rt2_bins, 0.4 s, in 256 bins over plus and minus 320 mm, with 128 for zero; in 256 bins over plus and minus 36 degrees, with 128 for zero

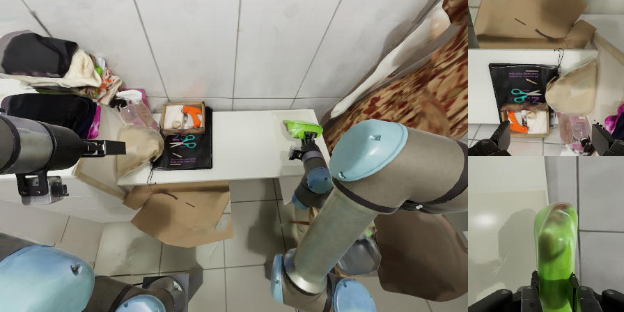R 589 -333 109, 87 -23 -43, 41 -11 90, 30. L 374 329 411, 46 0 -89, 0 100 0, 87. Camera 144 48 798, 46 -6 -89, -6 -100 3

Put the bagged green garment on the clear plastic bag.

0 124 128 120 128 127 131 255 128 128 128 128 128 128 0
